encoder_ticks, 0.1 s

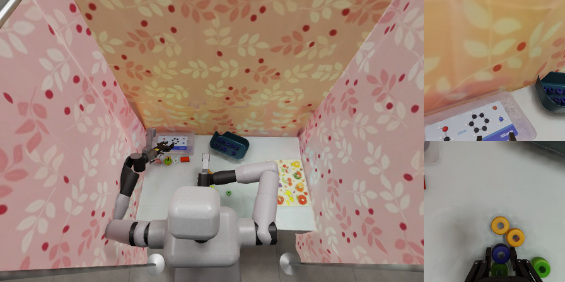R joints 73 19 -110 -103 138 -12 -74, 366 -8 21, 37 -3 -93, -8 -100 1, 27. L joints -13 48 17 -101 -57 43 -8, 532 217 149, 68 -47 -56, -43 -88 20, 41. Camera -90 -34 1338, 47 0 -88, -1 -100 0
2876,2261,799,878,3614,1911,1200,27,1905,2591,2241,896,1398,2532,1963,41

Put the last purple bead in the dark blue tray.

2929,2314,816,831,3626,1984,1214,14,1905,2591,2241,896,1398,2532,1963,42
